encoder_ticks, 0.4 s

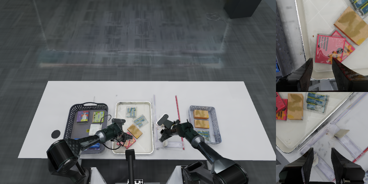R joints 24 70 -35 12 39 -32, 220 -171 117, 28 26 -92, 70 -71 1, 37. L joints -50 90 -47 7 45 -51, 192 99 80, 12 0 -99, -10 -100 -1, 39. Camera -84 -18 1031, 54 0 -84, -1 -100 -1
2321,2841,1648,2186,2487,1685,37,1480,3069,1512,2126,2556,1468,39

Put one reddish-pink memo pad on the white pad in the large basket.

2321,2841,1648,2186,2487,1685,38,1458,3095,1479,2143,2547,1510,40
